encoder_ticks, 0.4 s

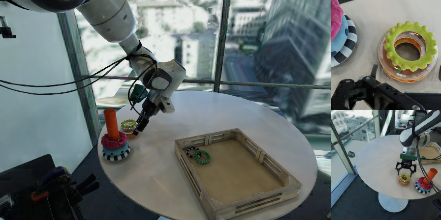R joints 9 47 2 -96 27 117 33, 534 203 25, -44 35 -83, 64 77 -1, 88. Camera 206 -425 495, 55 69 -48, 78 -63 -1
2150,2582,2075,954,2354,3378,2428,88

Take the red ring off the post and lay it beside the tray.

2122,2501,2081,891,2357,3379,2374,88
